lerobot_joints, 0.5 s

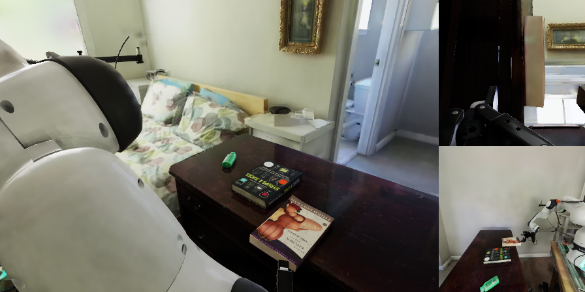R joints -66 69 17 -92 52 94 -64, 478 -193 10, 44 90 -5, 4 3 100, 88. Camera 280 -536 520, 19 88 -43, 97 -24 -6
{"j1.pos": -66.1, "j2.pos": 69.1, "j3.pos": 16.7, "j4.pos": -92.3, "j5.pos": 52.2, "j6.pos": 94.2, "j7.pos": -64.1, "grip.pos": 100}

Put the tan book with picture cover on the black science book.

{"j1.pos": -66.9, "j2.pos": 71.3, "j3.pos": 17.6, "j4.pos": -88.6, "j5.pos": 52.2, "j6.pos": 91.3, "j7.pos": -63.3, "grip.pos": 100}
